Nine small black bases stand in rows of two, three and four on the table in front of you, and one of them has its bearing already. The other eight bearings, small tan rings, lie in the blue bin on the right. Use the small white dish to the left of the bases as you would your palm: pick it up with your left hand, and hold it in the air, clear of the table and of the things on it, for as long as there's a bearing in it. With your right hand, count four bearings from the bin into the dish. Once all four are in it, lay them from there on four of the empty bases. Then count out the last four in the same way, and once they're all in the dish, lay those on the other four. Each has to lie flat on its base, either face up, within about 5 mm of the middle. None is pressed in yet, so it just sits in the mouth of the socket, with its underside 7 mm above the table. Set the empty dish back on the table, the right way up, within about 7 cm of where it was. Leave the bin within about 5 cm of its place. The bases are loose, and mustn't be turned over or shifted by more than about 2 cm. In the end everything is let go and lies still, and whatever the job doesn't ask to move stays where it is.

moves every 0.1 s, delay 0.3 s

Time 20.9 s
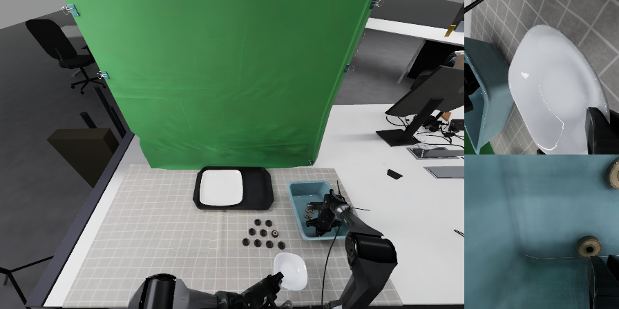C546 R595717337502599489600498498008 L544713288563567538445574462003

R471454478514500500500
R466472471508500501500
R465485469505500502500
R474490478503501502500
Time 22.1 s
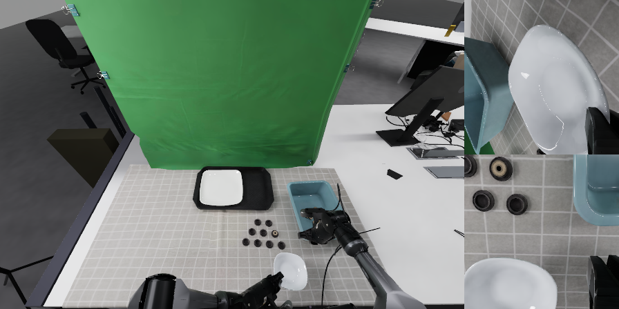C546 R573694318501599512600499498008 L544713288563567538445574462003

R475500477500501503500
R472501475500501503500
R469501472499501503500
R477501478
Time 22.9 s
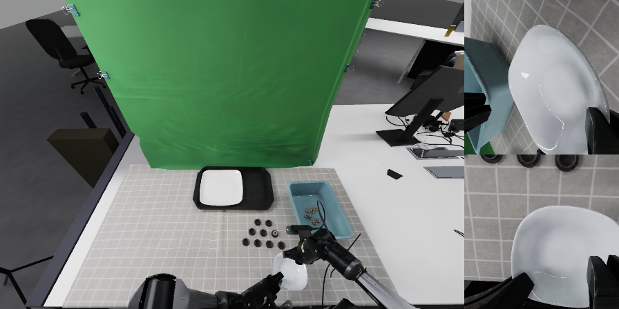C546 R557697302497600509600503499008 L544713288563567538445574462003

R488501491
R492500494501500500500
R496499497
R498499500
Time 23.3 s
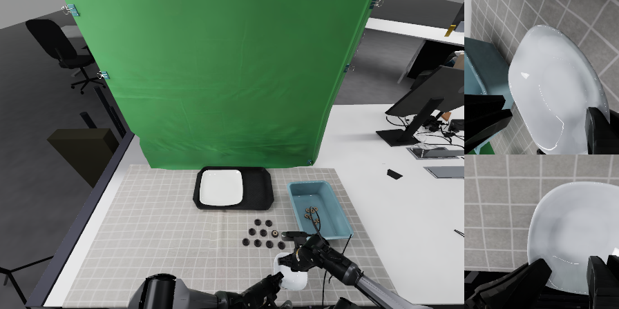C546 R552698297497600507600503498008 L544713288563567538445574462003

R500502501500500498500
R500504502498500497500
R501506503497500496500
R501507504497500496500
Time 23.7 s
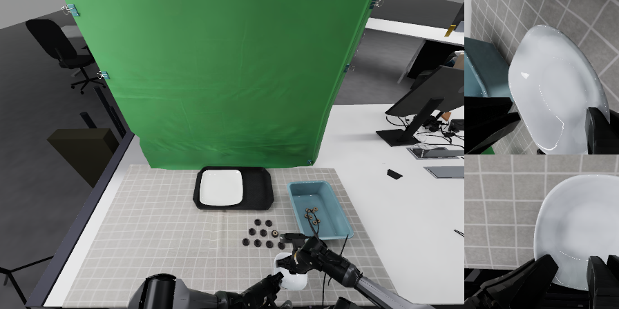C546 R551698296497600507600503498008 L544713288563567538445574462003

R501506504498500497500
R500502504
R500500504
R500498503
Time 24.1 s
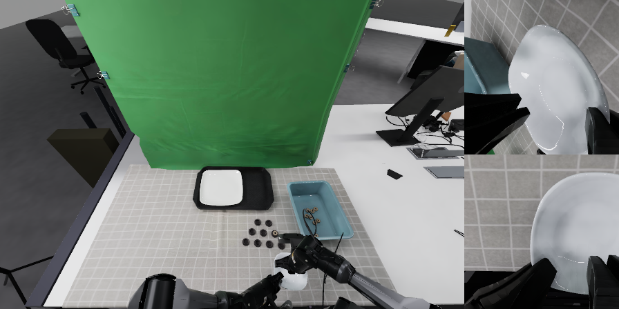C546 R551701297502600503600498497008 L544713288563567538445574462003

R499498503
R499498503
R499498503
R499498503
R499498503
R499498502
R499499501
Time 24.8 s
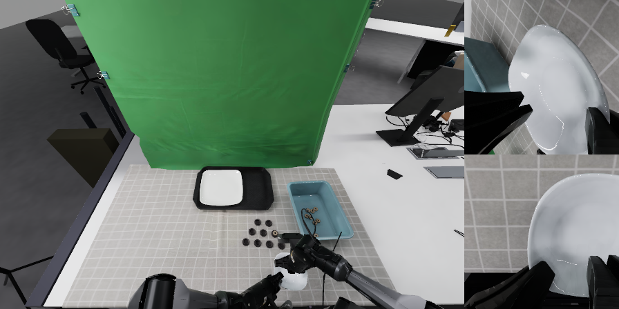C546 R551701297502600503600498497008 L544713288563567538445574462003

hold
hold
R505495508502506501520
R510491515505513503520
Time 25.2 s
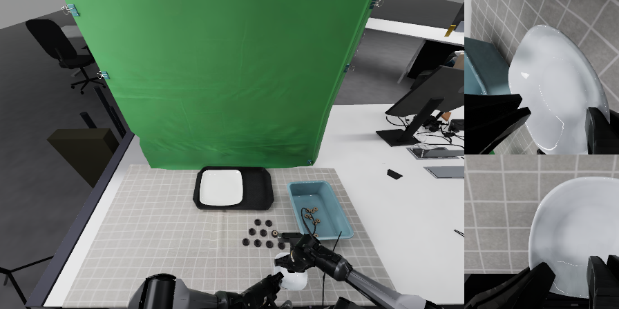C546 R551701297502600503600498498008 L544713288563567538445574462003

R518490525506517503511
R523489531506519502500
R519491526505514501500
R519493527504512501500
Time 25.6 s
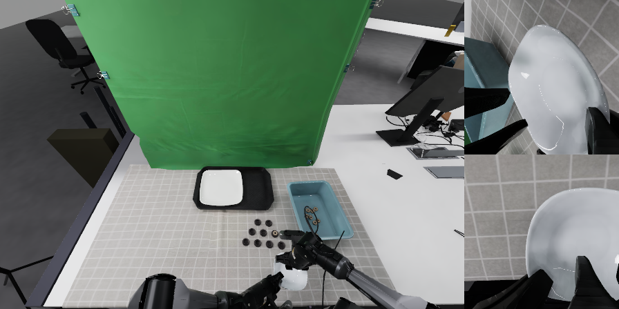C546 R554700302502600506599499487027 L544713288563567538445574462003

R522496530503511500500
R525496534503512499500
R526498536502512499500
R526500536501512499500
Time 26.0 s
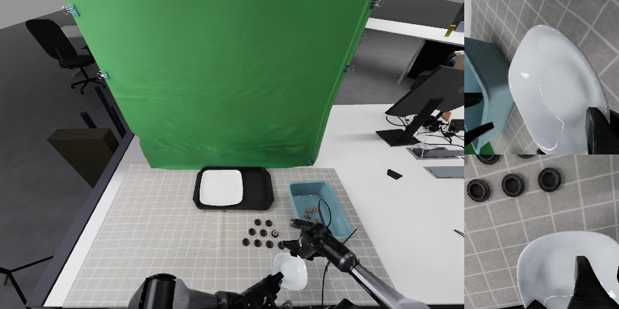C546 R561697311502599510596501471028 L544713288563567538445574462003

R527501536500512499500
R519501526500509499500
R519503526500509500500
R521505528500510500500
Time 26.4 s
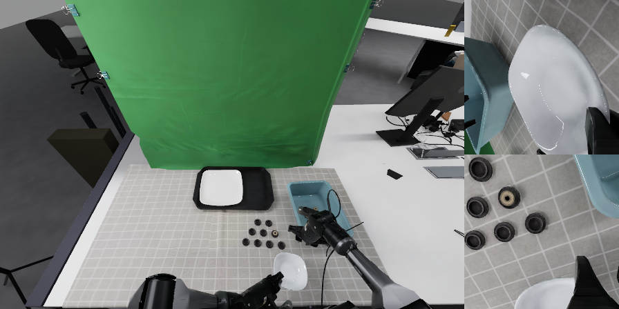C546 R569697324505599511590501457028 L544713288563567538445574462003

R525507533500512499500
R519506525501509500500
R519508525500509500500
R521510528500510499500
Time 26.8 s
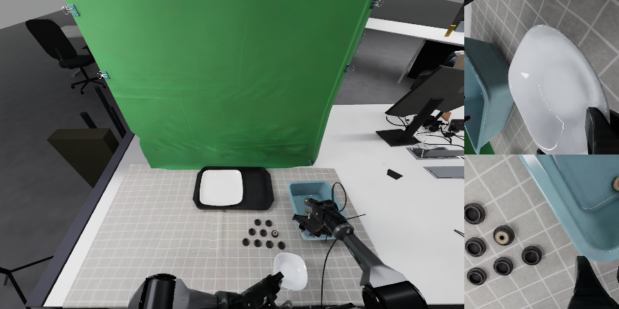C546 R576698333507599510585500447028 L544713288563567538445574462003

R524512533500512499500
R518509525500510500500
R519510524501511500500
R520512526501512499500
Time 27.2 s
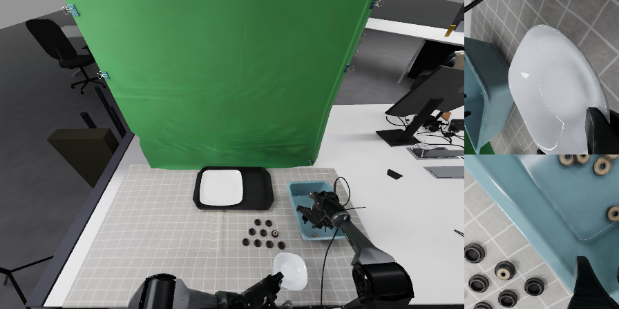C546 R583702343509599508579498439028 L544713288563567538445574462003

R523515531501513499500
R518512524501510499500
R519512524501510499500
R520514526502512499500
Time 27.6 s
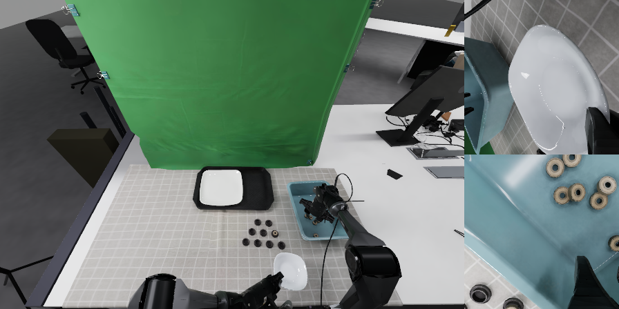C546 R589706352510599507571498430028 L544713288563567538445574462003

R523516529502513499500
R518513523502511500500
R516511519502510500500
R514509517502510499500
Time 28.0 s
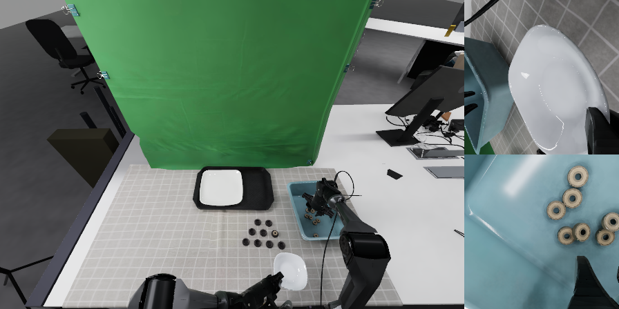C546 R595712361512599507562498422028 L544713288563567538445574462003

R513508516502510499500
R511507514502509499500
R510505511502507499500
R507503508502506499500
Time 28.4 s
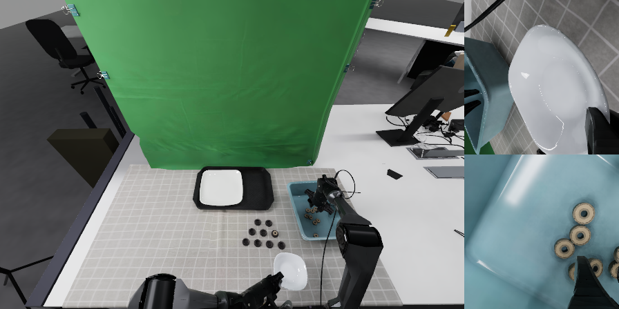C546 R600716367514599507554498416028 L544713288563567538445574462003

R505501505501504500500
R503499502
R502498501
hold
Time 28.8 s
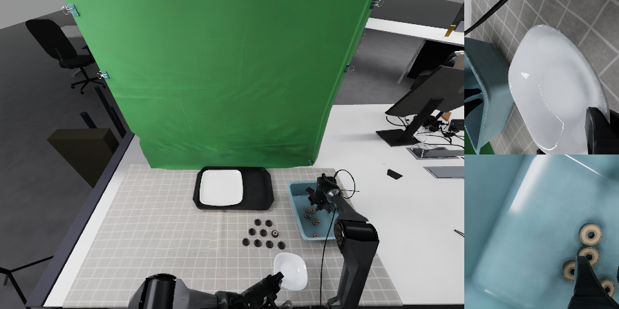C546 R602718370515599507549499413028 L544713288563567538445574462003

hold
hold
R501502498
R502505499
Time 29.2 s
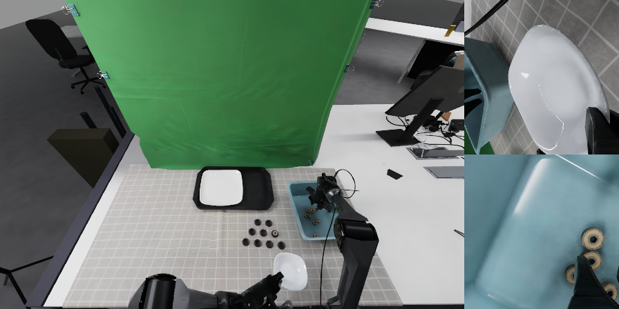C546 R603718370515599508548499413028 L544713288563567538445574462003

R503507499499500500500
R503510500498500500500
R503510500
R502506500
R501502501
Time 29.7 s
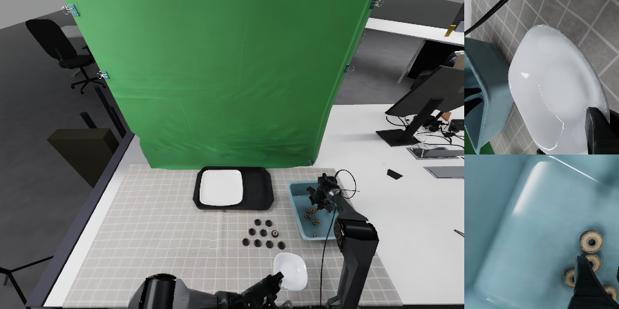C546 R604719370515599506548498412028 L544713288563567538445574462003

hold
hold
R504503503500500500500
R507506506499500501500
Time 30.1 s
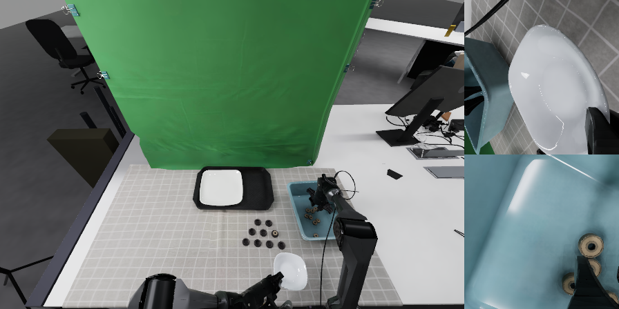C546 R604721370515599505547497412028 L544713288563567538445574462003

R506510505
R504512502
R500512500
R499510500
R498507499
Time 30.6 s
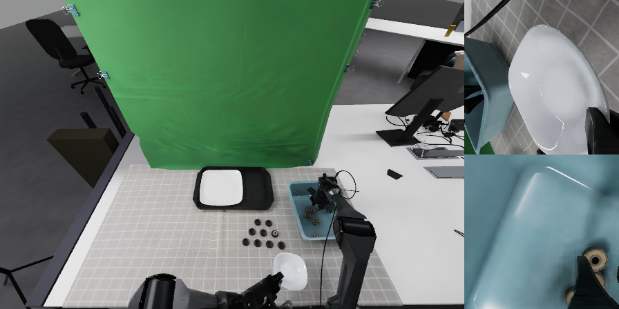C546 R606724371515599504547497412028 L544713288563567538445574462003

R498506498
R498505497
R498505496
R498505496499499500481
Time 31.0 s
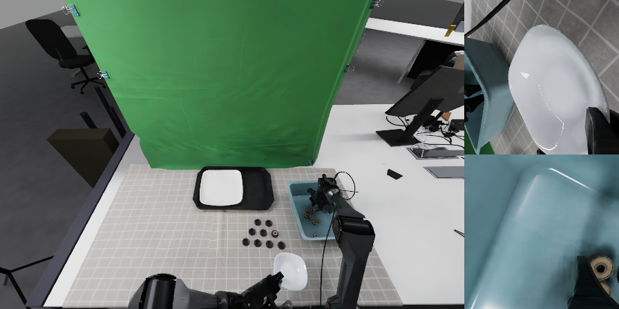C546 R606725372515599505547497412028 L544713288563567538445574462003

R498504496499499500481
R498503497499499500491
R498501499
R498501498
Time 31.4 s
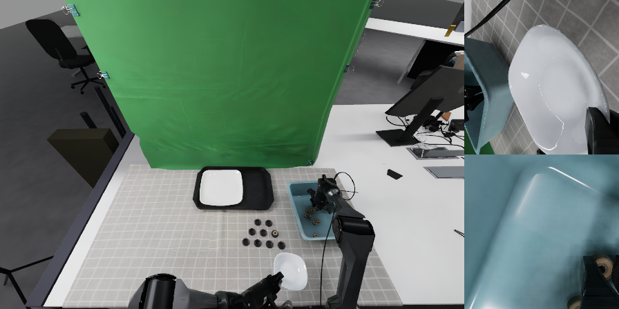C546 R606726372515599505547497412009 L544713288563567538445574462003

R498501498
R499494499
R499487499500500500500
R495476494502494500500
R492465490503488500500
R483460480502484501500
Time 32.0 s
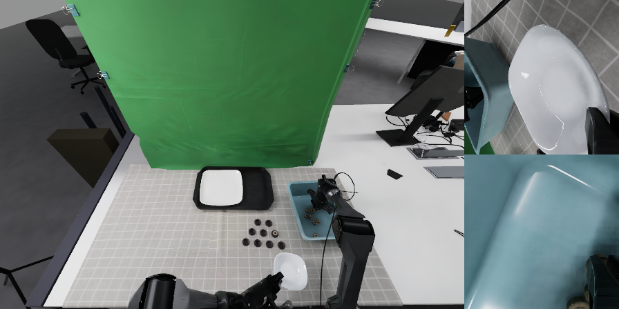C546 R606726372515599505548497412008 L544713288563567538445574462003

R476462472500482502500
R471469467499483502500
R470475466498485502500
R473479468498487502500
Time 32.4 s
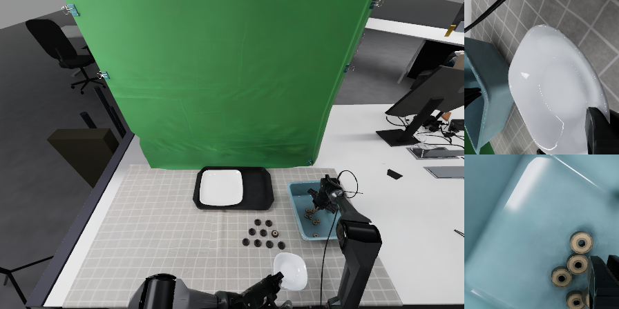C546 R603715366514599508560498420008 L544713288563567538445574462003

R474480468498488502500
R473481468499488502500
R473481468499488501500
R473481468500487501500
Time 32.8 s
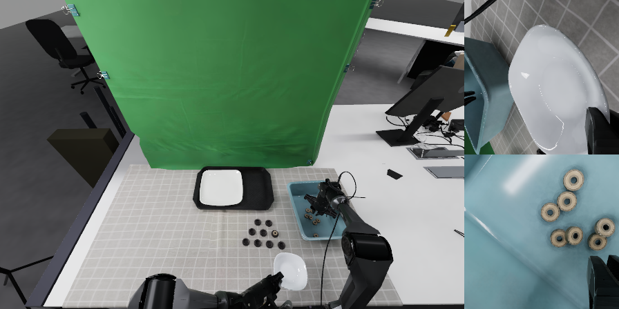C546 R594709354511599507572497431008 L544713288563567538445574462003

R473481467501487501500
R473482468501488501500
R473483467501488501500
R473483467502488502500
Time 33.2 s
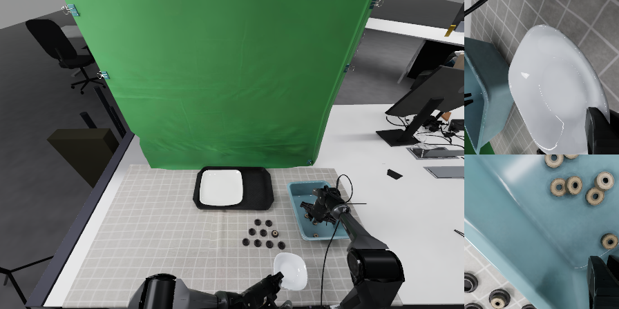C546 R586704343509599508582497442008 L544713288563567538445574462003

R473483467502488502500
R473486466502488502500
R472489466502488502500
R473491466502489502500
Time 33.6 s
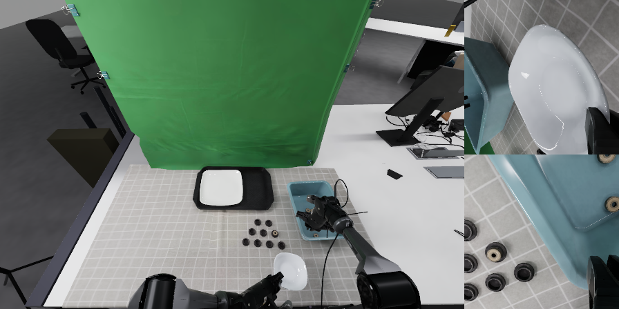C546 R577699332506599511589499454008 L544713288563567538445574462003

R473493465501489502500
R472495465501489502500
R473496465500489502500
R473498465499490502500
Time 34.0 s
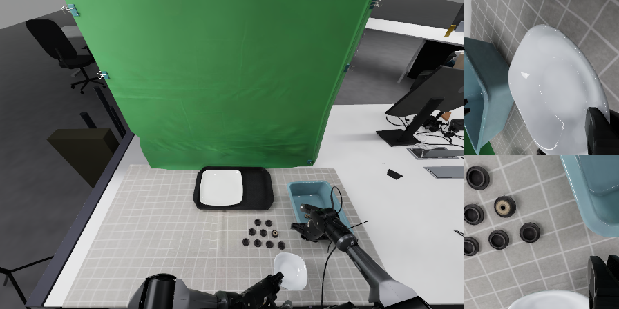C546 R568696321503599513595501468008 L544713288563567538445574462003

R473500465498490502500
R475501466498491502500
R483500476499494501500
R486500480499494501500
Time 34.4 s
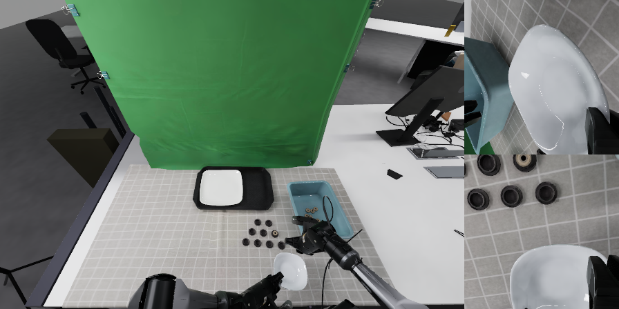C546 R560697309500599513598502482008 L544713288563567538445574462003

R487500483498494501500
R487500483498494501500
R488500485498495501500
R490499487498496501500
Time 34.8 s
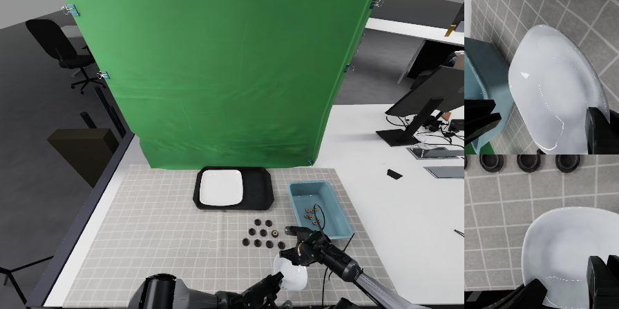C546 R554698302499599511600502492008 L544713288563567538445574462003

R493498491
R496498495
R498498497
R500500499499500499500
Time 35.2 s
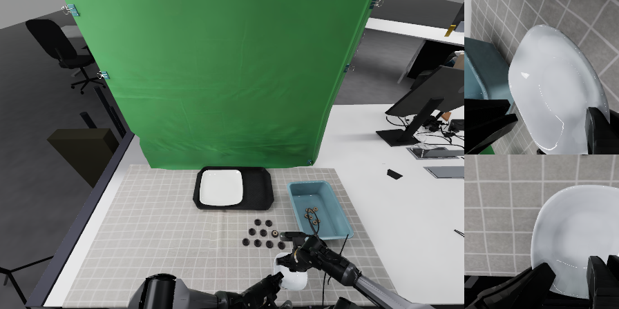C546 R551698298498600509600502498008 L544713288563567538445574462003

R500503500498501498500
R501505501496501497500
R501507501495501496500
R500507502496501497500
R500503502497501498500
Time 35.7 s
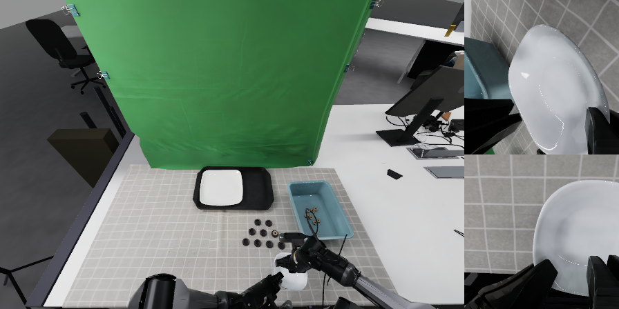C546 R551699297499600508600501498008 L544713288563567538445574462003

hold
R499499502
R499498502
R499498502
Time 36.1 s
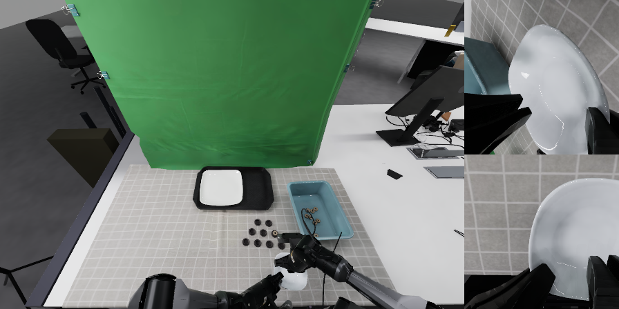C546 R551702298502600504600498498008 L544713288563567538445574462003

R499498501
R499498501
R499498501
R499499501
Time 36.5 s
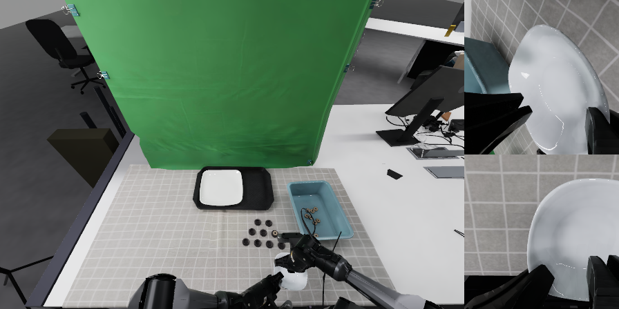C546 R551702298503600504600497498008 L544713288563567538445574462003

hold
hold
hold
R505495508502506501520
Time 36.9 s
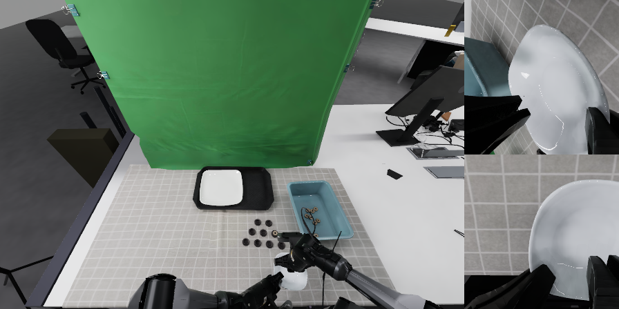C546 R551701298502600504600498498008 L544713288563567538445574462003

R510491515504513503520
R518489525504517503511
R522489531504518502500
R518491526503513502500
R519494526502511501500
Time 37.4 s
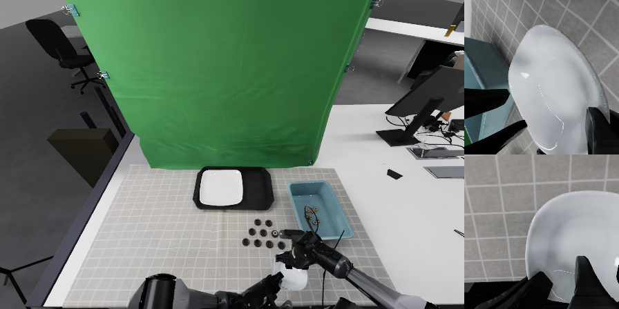C546 R554700302501600505599499487028 L544713288563567538445574462003

R522496529501511500500
R525496534501512500500
R526498535500512500500
R525500535499512500500
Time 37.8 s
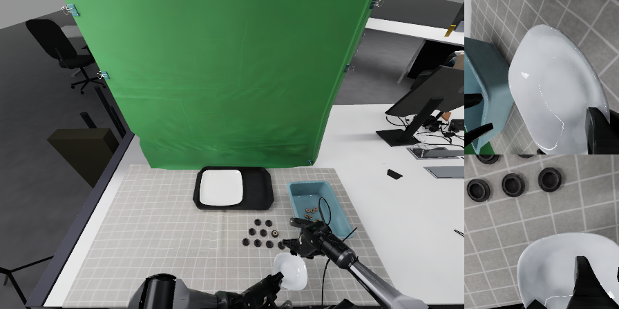C546 R561697312501600508596501471028 L544713288563567538445574462003

R525502536499512500500
R518501526500508500500
R519503526499508500500
R521505529499509500500
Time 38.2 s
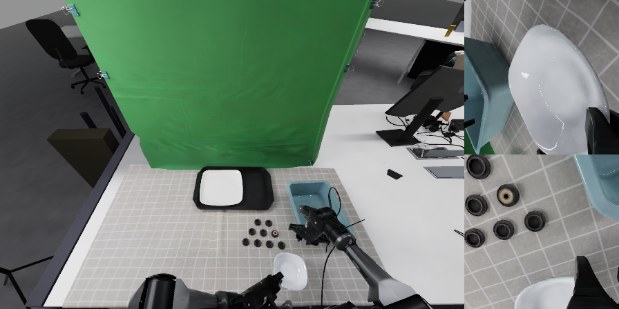C546 R570697324502600506590501457028 L544713288563567538445574462003

R524507534499512500500
R518505525499509500500
R518507525499509500500
R520509528499510500500
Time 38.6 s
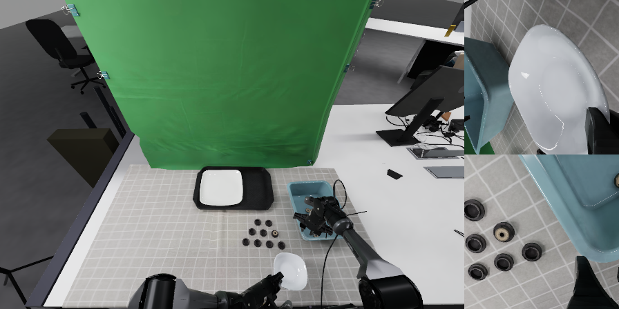C546 R577699334503600504585500447028 L544713288563567538445574462003

R523512532499512500500
R518509524499510500500
R518510524500510500500
R519512527500511500500
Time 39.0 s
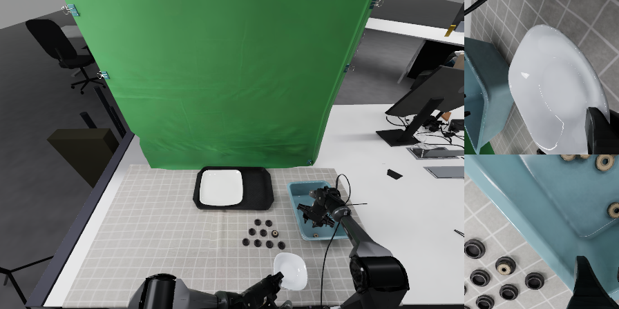C546 R583702343504600502579498439028 L544713288563567538445574462003

R522515532500513500500
R517512524500510500500
R518512524501510500500
R519514527501511500500
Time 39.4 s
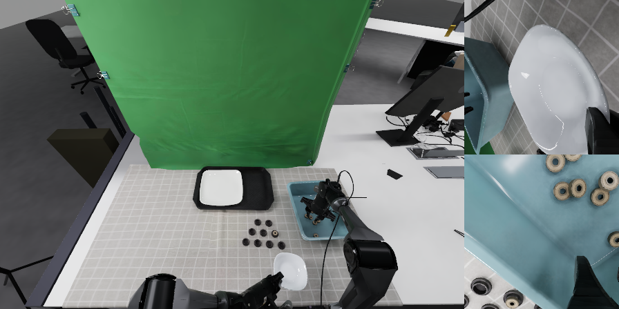C546 R590707352504600500572497430028 L544713288563567538445574462003

R521516531502513500500
R517513524502511500500
R515511521502510500500
R513509519502510500500
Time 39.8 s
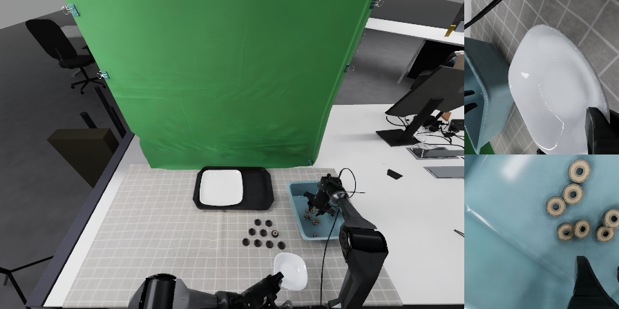C546 R596712361504600499563497422028 L544713288563567538445574462003

R512508518502510500500
R510507515502509500500
R508505513502507500500
R506503510502505500500
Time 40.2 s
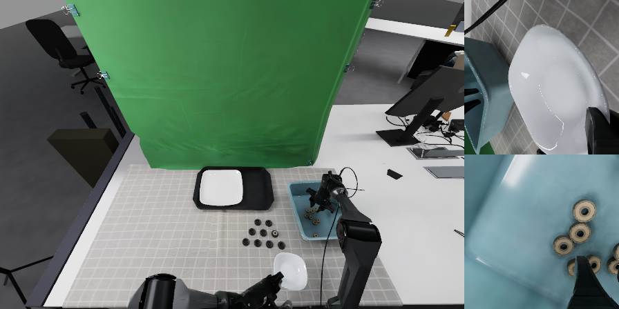C546 R601717367504600500555498416028 L544713288563567538445574462003

R503500506501503500500
R502499504
R500498502
R500498501
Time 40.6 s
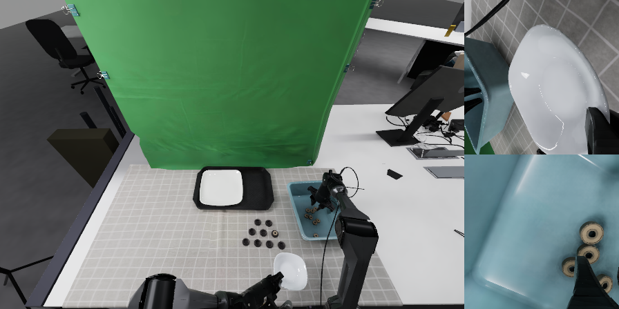C546 R603719370504600500550498413028 L544713288563567538445574462003

R500498500
R500498500
R501501500
R502504500
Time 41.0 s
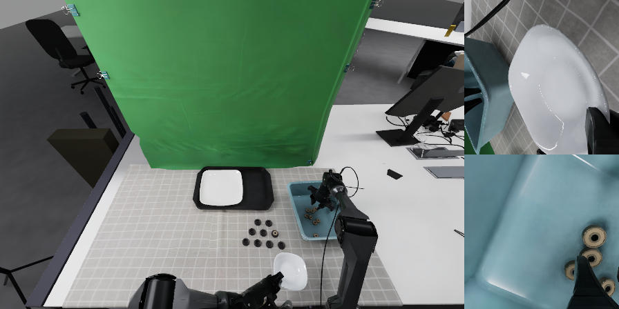C546 R603719371504600500550499413028 L544713288563567538445574462003

R503507501499501500500
R503509501
R503509501
R503505501
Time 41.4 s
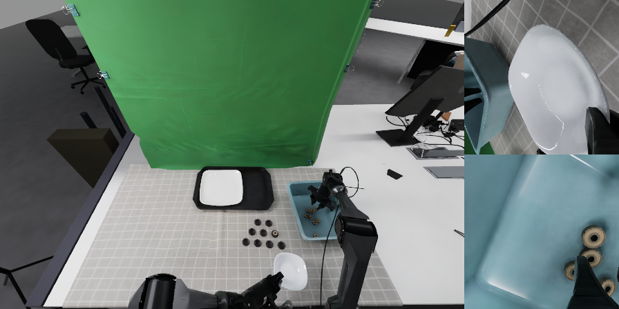C546 R604719371503600500549498413028 L544713288563567538445574462003

R502502502
hold
hold
hold
